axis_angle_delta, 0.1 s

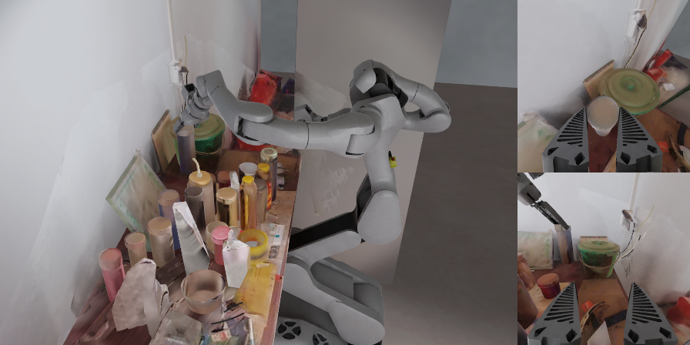R 350 -317 179, 92 -17 -36, -16 -98 7, 119. L 662 -149 275, 44 -50 -74, -75 -67 0, 73. Camera 124 1501 1234, 12 -82 -56, -99 -15 0

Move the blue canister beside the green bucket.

right position: 0.0 0.0 0.0; gripper: 11.9
left position: 2.9 -0.6 -1.4; rotation: 0.05 -0.54 0.84 0.5; gripper: 6.8
